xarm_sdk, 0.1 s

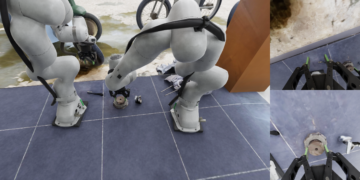R 69 58 43, -1 0 -100, 0 -100 0, 64. L 347 337 160, 0 0 -100, -3 -100 0, 62. Camera -610 -80 788, 72 4 -69, 5 -100 0
right.set_servo_cartesian([69.0, 57.7, 43.0, 179.8, 0.3, 0.3])
right.set_gripper_position(621)
left.set_servo_cartesian([347.0, 337.3, 160.2, 180.0, 0.3, -2.0])
left.set_gripper_position(597)

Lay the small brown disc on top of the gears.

right.set_servo_cartesian([70.7, 59.6, 42.0, 179.9, 0.2, 0.3])
right.set_gripper_position(230)
left.set_servo_cartesian([347.2, 337.4, 160.3, 180.0, 0.3, -1.9])
left.set_gripper_position(599)
